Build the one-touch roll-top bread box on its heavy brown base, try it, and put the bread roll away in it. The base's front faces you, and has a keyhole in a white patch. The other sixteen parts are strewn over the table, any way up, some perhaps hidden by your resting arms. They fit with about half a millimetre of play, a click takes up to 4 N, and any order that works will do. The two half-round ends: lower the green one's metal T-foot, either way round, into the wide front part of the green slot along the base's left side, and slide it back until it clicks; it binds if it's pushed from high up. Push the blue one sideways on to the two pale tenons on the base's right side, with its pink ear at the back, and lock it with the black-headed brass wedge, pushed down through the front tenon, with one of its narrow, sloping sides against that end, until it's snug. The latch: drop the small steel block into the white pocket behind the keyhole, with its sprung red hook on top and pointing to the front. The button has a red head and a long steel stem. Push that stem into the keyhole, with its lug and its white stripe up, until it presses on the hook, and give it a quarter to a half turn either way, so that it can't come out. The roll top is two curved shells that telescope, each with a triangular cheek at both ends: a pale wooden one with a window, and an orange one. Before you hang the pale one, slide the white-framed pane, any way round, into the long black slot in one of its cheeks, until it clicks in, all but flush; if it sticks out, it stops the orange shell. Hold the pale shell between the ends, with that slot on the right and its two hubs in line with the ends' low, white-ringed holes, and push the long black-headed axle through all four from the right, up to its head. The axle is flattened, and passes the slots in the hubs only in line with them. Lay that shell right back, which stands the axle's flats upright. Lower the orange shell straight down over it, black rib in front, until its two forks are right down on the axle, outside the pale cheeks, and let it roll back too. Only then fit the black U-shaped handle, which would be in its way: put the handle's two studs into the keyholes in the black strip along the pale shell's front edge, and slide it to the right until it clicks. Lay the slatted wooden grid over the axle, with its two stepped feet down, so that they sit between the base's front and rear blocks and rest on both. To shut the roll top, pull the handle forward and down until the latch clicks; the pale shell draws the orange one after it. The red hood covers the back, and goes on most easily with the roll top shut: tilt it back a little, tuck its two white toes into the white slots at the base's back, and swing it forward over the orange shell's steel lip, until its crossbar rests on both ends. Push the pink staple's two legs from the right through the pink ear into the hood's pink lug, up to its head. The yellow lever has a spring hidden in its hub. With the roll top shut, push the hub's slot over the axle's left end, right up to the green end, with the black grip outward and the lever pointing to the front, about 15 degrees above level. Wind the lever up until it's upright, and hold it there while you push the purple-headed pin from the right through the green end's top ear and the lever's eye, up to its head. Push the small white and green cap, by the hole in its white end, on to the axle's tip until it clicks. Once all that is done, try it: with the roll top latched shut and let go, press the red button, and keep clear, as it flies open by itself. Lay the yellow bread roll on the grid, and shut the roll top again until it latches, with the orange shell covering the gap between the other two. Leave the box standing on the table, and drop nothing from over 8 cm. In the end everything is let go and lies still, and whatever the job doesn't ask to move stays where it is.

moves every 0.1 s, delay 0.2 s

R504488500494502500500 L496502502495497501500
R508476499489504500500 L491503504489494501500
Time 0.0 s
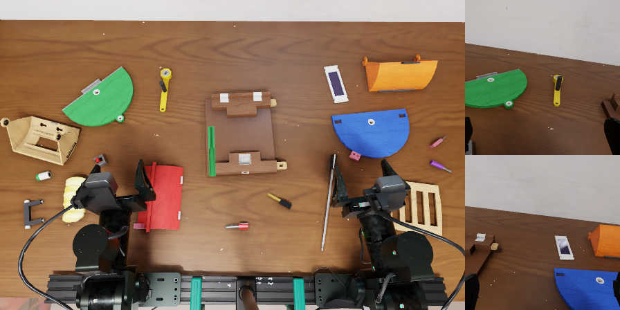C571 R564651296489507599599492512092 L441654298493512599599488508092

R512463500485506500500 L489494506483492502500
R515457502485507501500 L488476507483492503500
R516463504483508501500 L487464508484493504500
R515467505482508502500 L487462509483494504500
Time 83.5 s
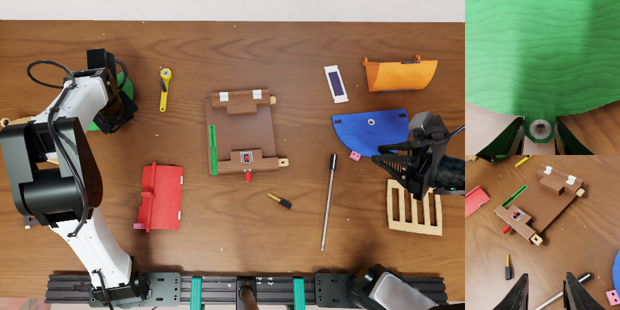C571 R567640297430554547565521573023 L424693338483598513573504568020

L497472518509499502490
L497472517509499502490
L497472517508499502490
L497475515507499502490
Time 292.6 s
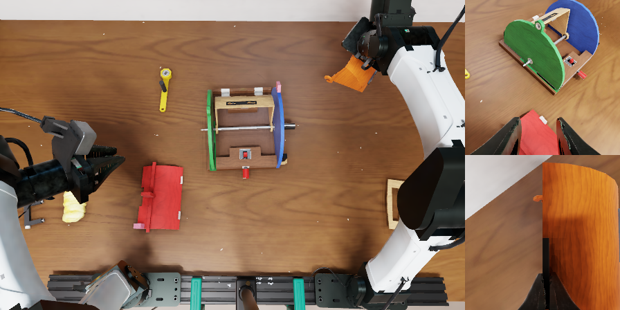C571 R575651369518576562583522450004 L447639297568553550568479430025

R461470487501470491497
R461471485501470491497
R461473484501470491497
R461473483502470491497
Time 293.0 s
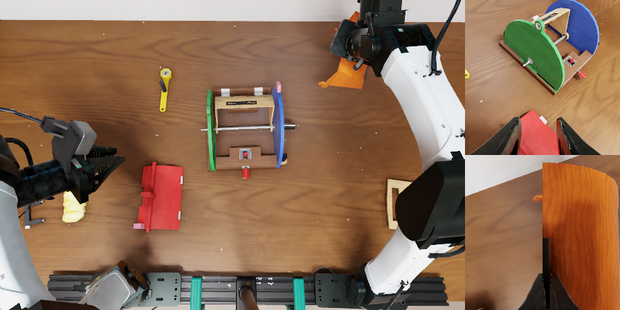C571 R566647367509577563594513470004 L447639297568553550568479430025

R462472482502470491497
R463472481502470491497
R463473480503470492497
R464473480504470492497
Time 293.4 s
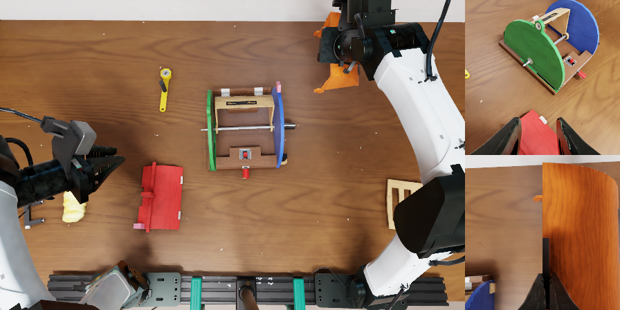C571 R556644363501578563600503496004 L447639297568553550568479430025

R464473478504469492497
R465475476504469492497
R465477476504469493497
R465477475504469493497
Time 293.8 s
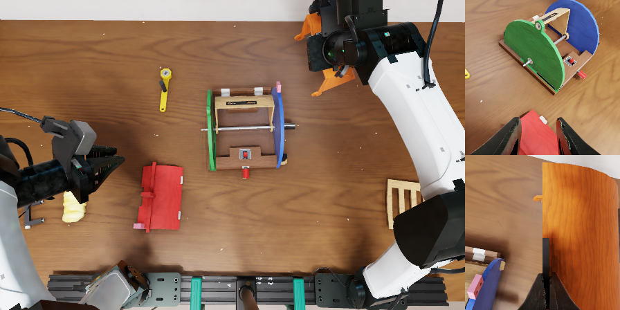C571 R545640357491579561596491525004 L447639297568553550568479430025

R466478473504469493497
R466477473505469494497
R467476472506469494497
R468476471507469494497
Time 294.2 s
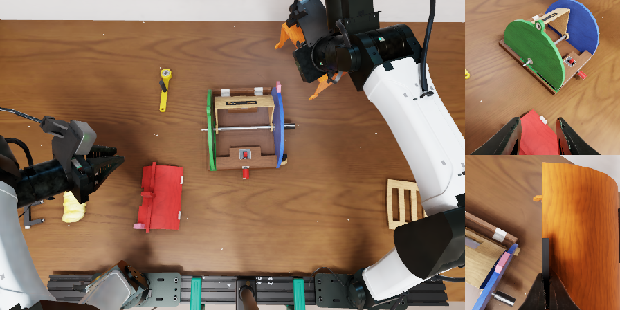C571 R537637351482580558585482550004 L447639297568553550568479430025

R468478470507469494497
R470481468506469494497
R471484467505470494497
R472486467505470495497
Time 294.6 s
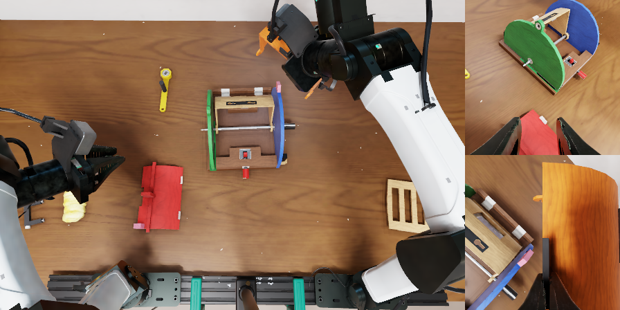C571 R528632345474579556566473570004 L447639297568553550568479430025

R472486466506469495497
R473486464506469496497
R474488463506469495497
R475492462505469496497
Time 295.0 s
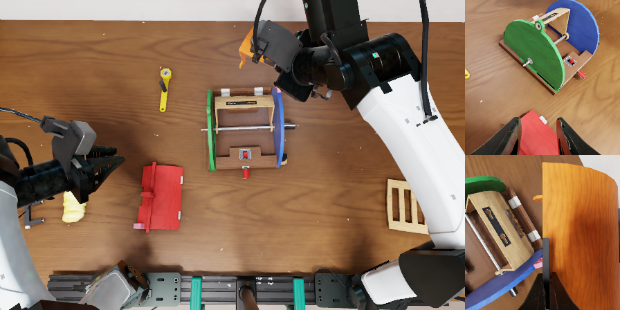C571 R521629338466578552544465583004 L447639297568553550568479430025

R477495464505471496497
R482498469503477497497
R485500471502479498497
R487501473502482499497
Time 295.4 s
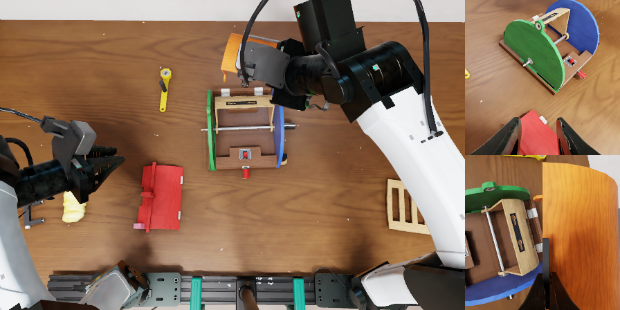C571 R515626330458577547519457588004 L447639297568553550568479430025

R488501474501483499497
R489500477500486500497
R492502481500489501497
R494505483499491502497
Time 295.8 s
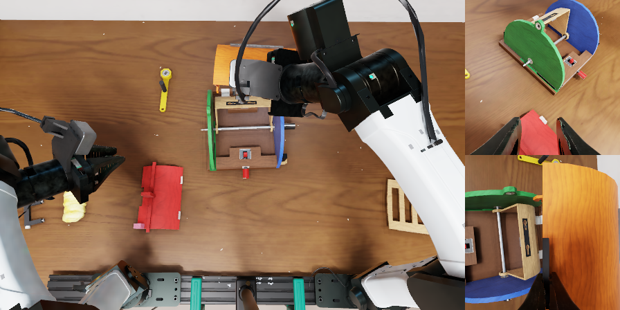C571 R512626326455578544505453588004 L447639297568553550568479430025

R494507484499492502497
R493507485499492503497
R493506485499493503497
R494503485498494503497
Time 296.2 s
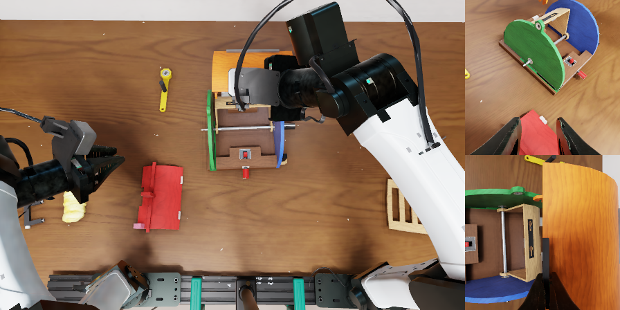C571 R511628325454578543501452588004 L447639297568553550568479430025

R494500486498494503497
R494498486498495503497
R494498487499495503497
R494498487498495503497
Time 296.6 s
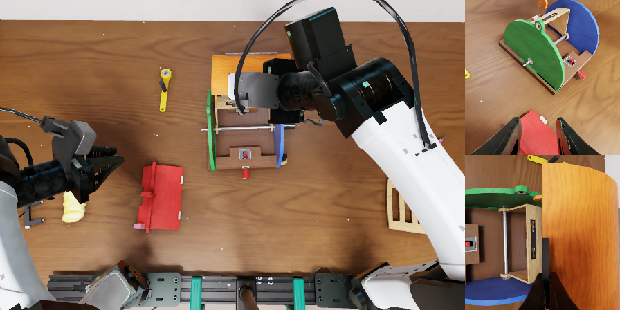C571 R511630324454578542499452588004 L447639297568553550568479430025

R495498487498495503497
R496498489499496503497
R497500491499497502497
R498501495
R499501499
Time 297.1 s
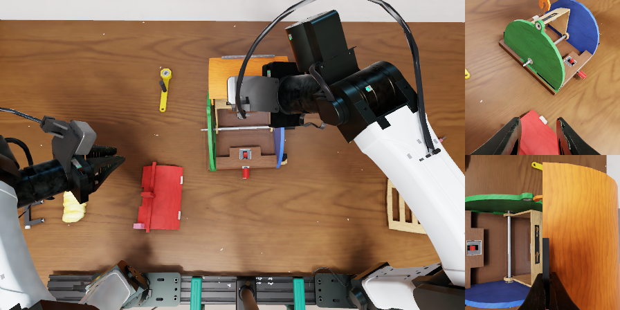C571 R510629322451577540498453588004 L447639297568553550568479430025

hold
hold
hold
hold
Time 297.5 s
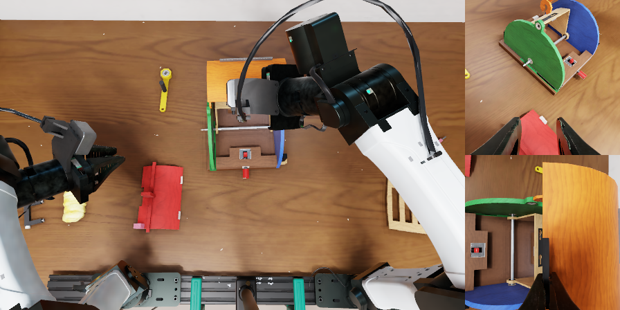C571 R510629321450577539497453588004 L447639297568553550568479430025

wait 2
R503505502
R505509504499501500497
R505511503
R504510502
R502511501
R500510500500500501497
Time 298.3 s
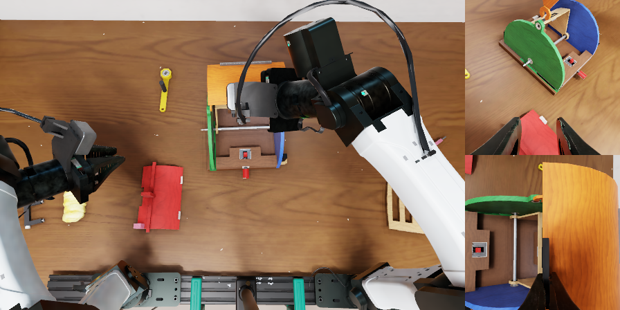C571 R510632321450578538496454589004 L447639297568553550568479430025

R499507500
R499505500
R499505500
R500505500
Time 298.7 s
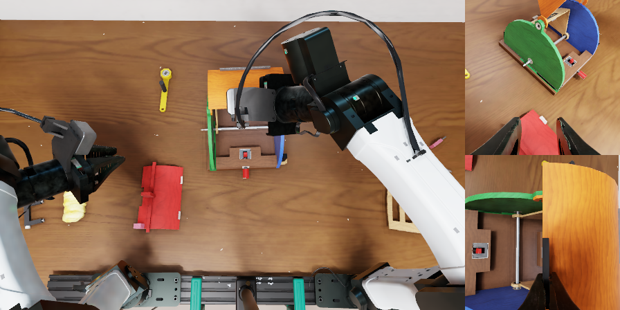C571 R509637321450578538496454589004 L447639297568553550568479430025

R501503499
R501503499
R500503500
R500503500
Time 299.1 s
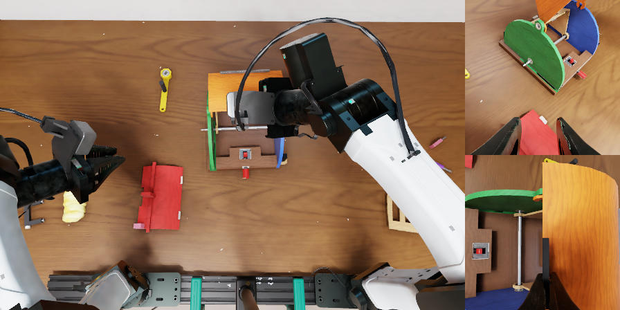C571 R510640321450578538496455589004 L447639297568553550568479430025

hold
hold
R500497501
R500496501
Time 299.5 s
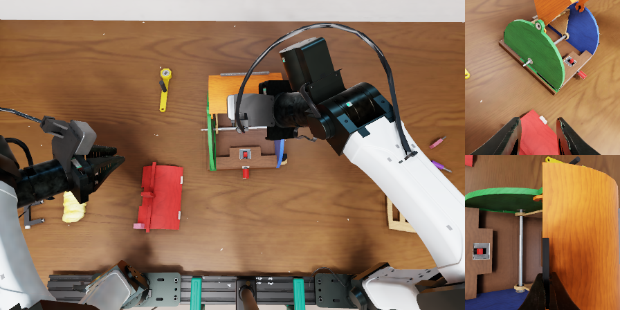C571 R510641321450578537496455589004 L447639297568553550568479430025

R500497500
R500497500
R500498500
hold
hold
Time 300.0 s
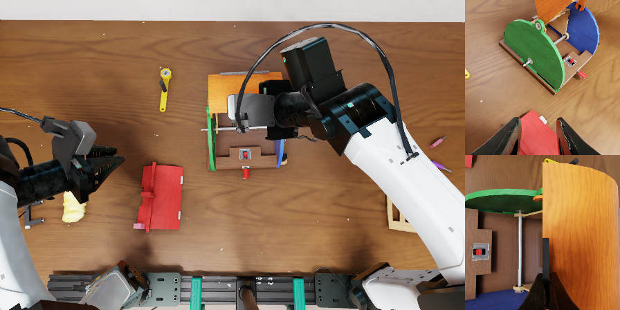C571 R509641321449577538496454589004 L447639297568553550568479430025

hold
R502504501
R503508502
R504516502
R505522501
R505526501
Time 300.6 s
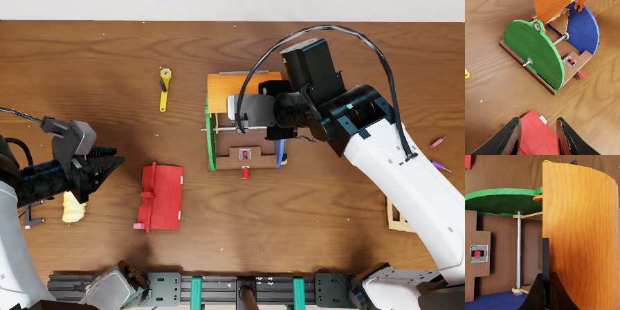C571 R509641321449577538496453588004 L447639297568553550568479430025

R505527500499501499497
R504525500
R504523500
R504520501
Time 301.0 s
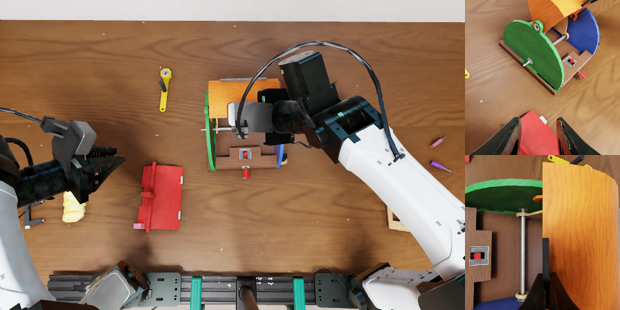C571 R509649321448576539497453588004 L447639297568553550568479430025

R504514501
R504513502
R504514502
R504515503
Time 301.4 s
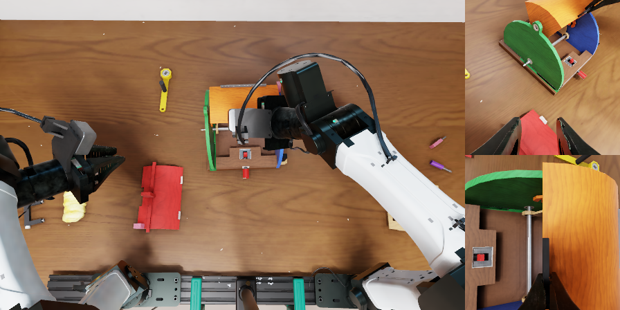C571 R509653321448576538497454589004 L447639297568553550568479430025

R504517503
R504520503499501497497
R504522503499501497497
R505521504499501496497
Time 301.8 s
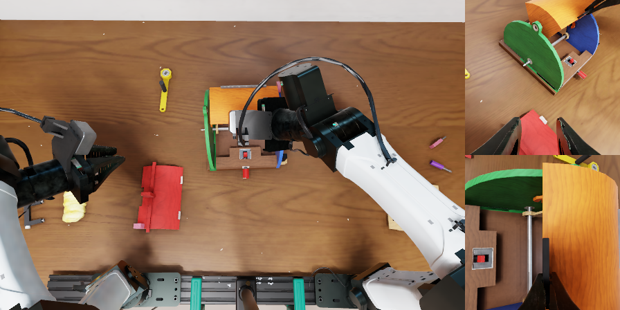C571 R509654321447575539498453588004 L447639297568553550568479430025

R505520504498501495497
R506519504498501495497
R506519504498502495497
R506519504498502495497
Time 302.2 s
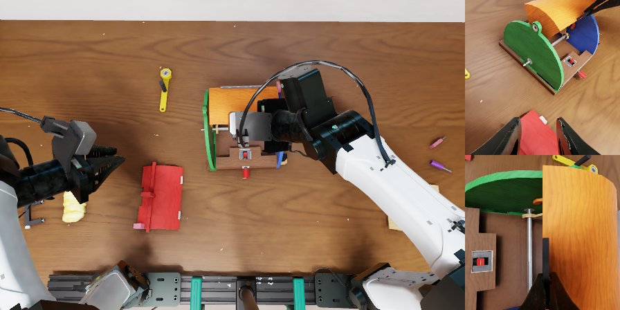C571 R509655320446574539498452588004 L447639297568553550568479430025

R506519504498501495497
R506519504498501495497
R505518503498501495497
R505518503498501495497
R506518503498501495497
R506518503498501495497
R506518503498501495497
R506518503498501495497
R506518503498501495497
R506518503498501496497
R506518503498501496497
R506517503498501495497
R506517504498502495497
R506517504498502495497
R506512504498502495497
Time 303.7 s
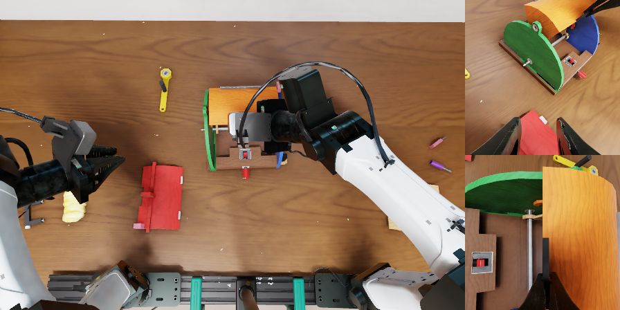C571 R508655320445574539498452588004 L447639297568553550568479430025

R506507504498502495497
R506502504498502495497
R506497504498502496497
R504488506500502498497
R503481507502502499497
R504480508502503499497
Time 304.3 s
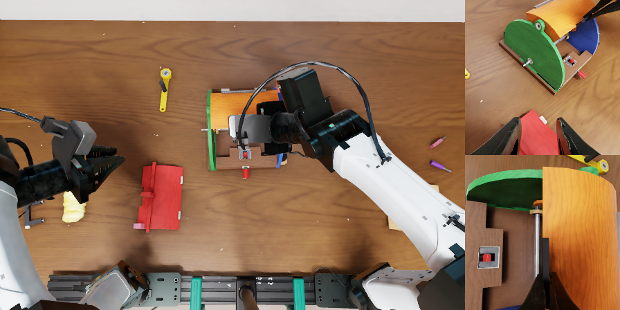C571 R509657319447577536495455589004 L447639297568553550568479430025

R505478509503503499497
R504481510503503499497
R504483510503503499497
R505486510504503499497
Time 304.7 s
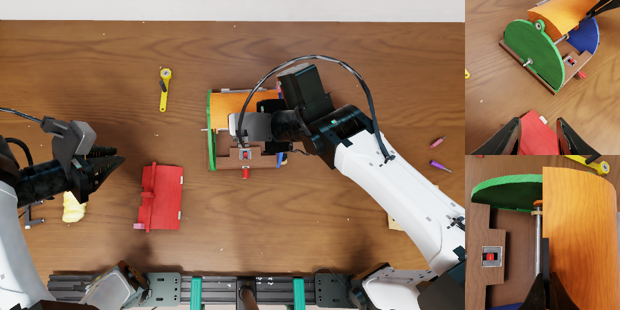C571 R509655319448578535495456590004 L447639297568553550568479430025

R505487509503503500497
R505488509503503499497
R505488509503503499497
R505489508503503500497
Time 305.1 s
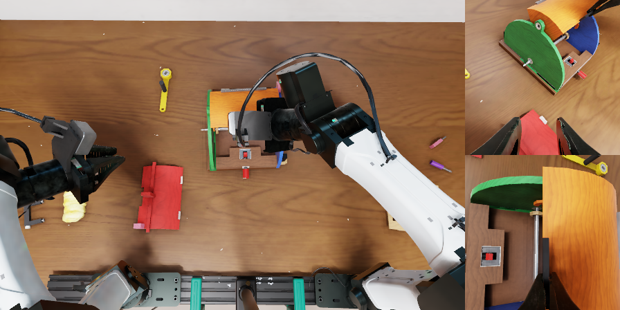C571 R509654319448578535495456590004 L447639297568553550568479430025

R505493507502503499497
R504496504502502499497
R504497504502502499497
R504499503
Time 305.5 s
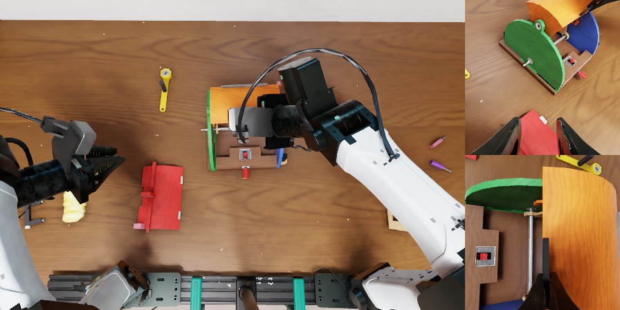C571 R509652320448577536496455589004 L447639297568553550568479430025

R504499503
R504499503
R504499503
R504499503
R504499503
R503499502
R503499502
R503499502
R503499502
R503499502
R503499502
R503500501
R502500501
hold
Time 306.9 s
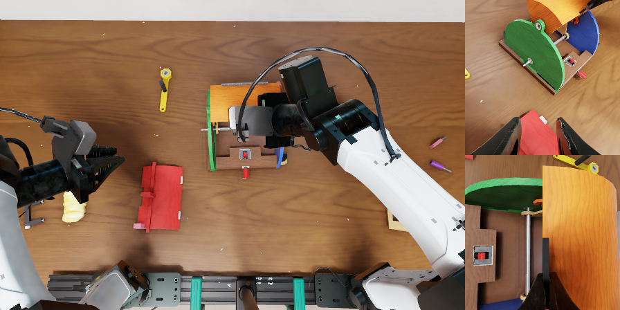C571 R509651321448577537496454589004 L447639297568553550568479430025

hold
hold
hold
hold
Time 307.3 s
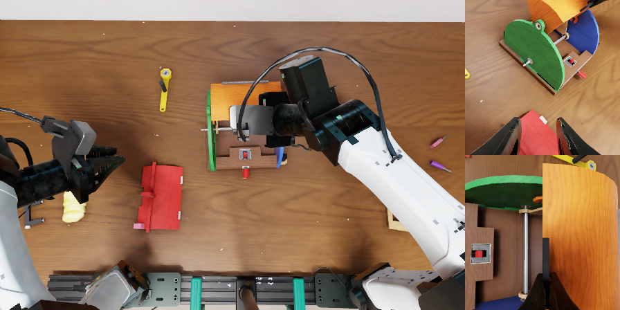C571 R510651321449577539497453588004 L447639297568553550568479430025

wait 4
R501504500
R502507500
R502510499
R501514497
R501517495
R501519494497499500497
R501517493496499500497
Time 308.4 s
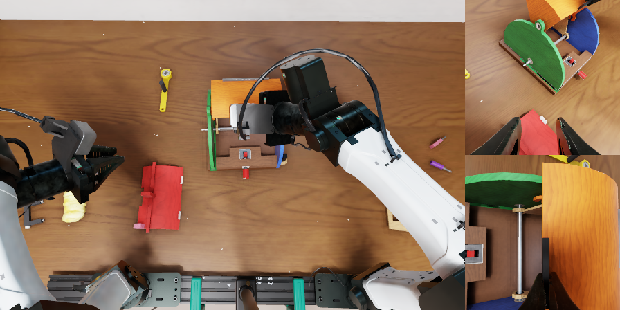C571 R510651323449575541498450587004 L447639297568553550568479430025

R501519491495499500497
R501520491494499500497
R501519491494499500497
R501518490493499500497
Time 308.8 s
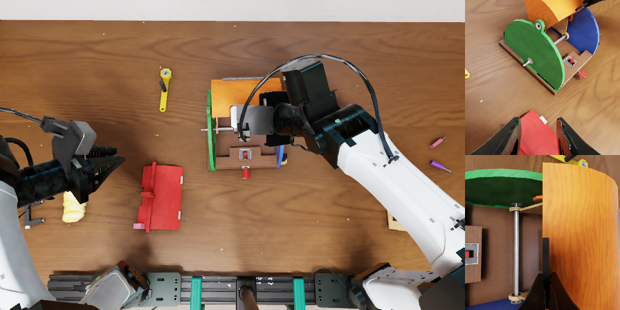C571 R510652324448574543497448586004 L447639297568553550568479430025

R500517490493499500497
R500517490493499500497
R500517490493500500497
R500517490493499500497
R500516490493500500497
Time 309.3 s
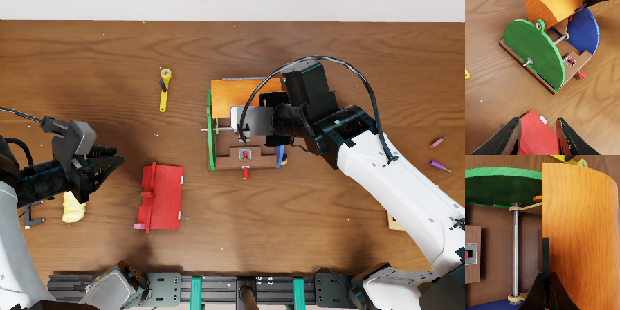C571 R510653324448574543497448585004 L447639297568553550568479430025

R500514491493500500497
R500510494495500500497
R499508496496500500497
R499507496496500500497
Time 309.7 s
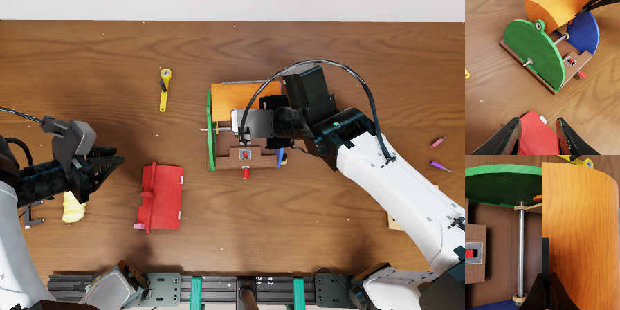C571 R510654323448574542496449586004 L447639297568553550568479430025

R499506497496501500497
R499504498
R498501500
hold
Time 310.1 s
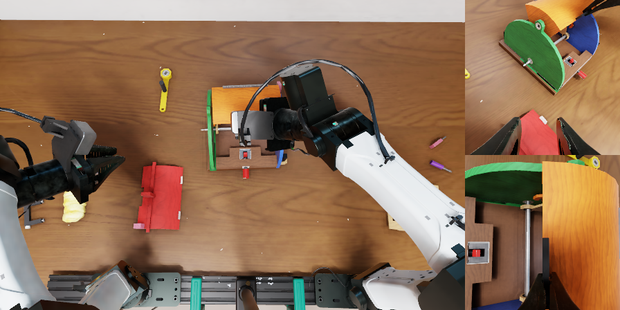C571 R511656322448576540497452588004 L447639297568553550568479430025

hold
hold
R498499500
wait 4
R499498500
R498502499
R497505499
R497505498
